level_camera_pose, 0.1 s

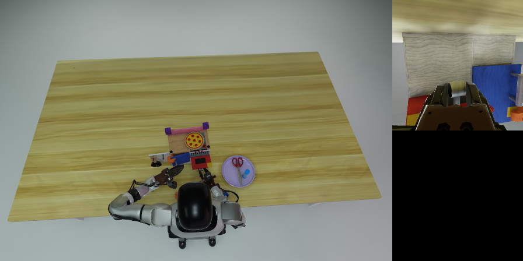R 16 1227 388, -48 15 86, -87 -1 -49, 20. L -81 1022 335, 88 -19 43, 5 -87 -49, 45. Camera 1299, -1 89 46, 100 1 0
R504807347452515586413499451020 L480755334588481543505413451045

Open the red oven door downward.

R504807347451514586413499451040 L480756334588481543505413451046
